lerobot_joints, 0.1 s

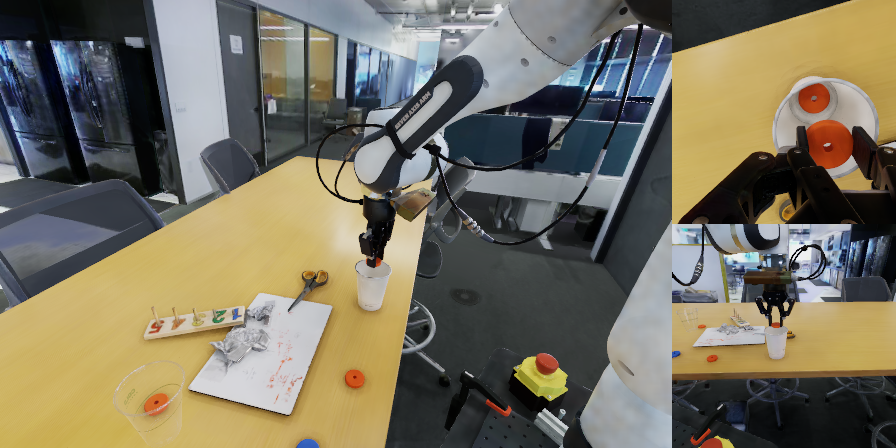R joints -17 3 2 -134 -2 138 -22, 491 -131 136, -1 -2 -100, -15 99 -2, 37. Camera 115 451 547, 59 -68 -42, -74 -67 3
{"j1.pos": -16.7, "j2.pos": 3.1, "j3.pos": 2.2, "j4.pos": -134.4, "j5.pos": -2.1, "j6.pos": 137.8, "j7.pos": -21.9, "grip.pos": 42}

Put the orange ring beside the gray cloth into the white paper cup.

{"j1.pos": -17.0, "j2.pos": 7.4, "j3.pos": 2.2, "j4.pos": -135.6, "j5.pos": -1.0, "j6.pos": 143.8, "j7.pos": -23.8, "grip.pos": 1}
